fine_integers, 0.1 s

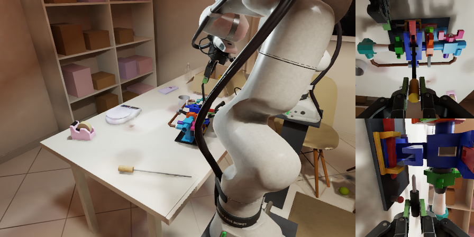R 354 -82 66, 93 21 -30, 29 6 95, 14. L 357 4 289, 30 7 -95, -22 98 0, 17. Camera -104 936 642, 49 -73 -48, -83 -55 -1
35418,-8220,6600,12941,16158,11885,1381,35690,361,28927,-3111,28093,553,1664

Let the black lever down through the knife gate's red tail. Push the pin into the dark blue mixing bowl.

35418,-8220,6601,12929,16163,11891,2,35534,268,27822,-3022,28147,404,47
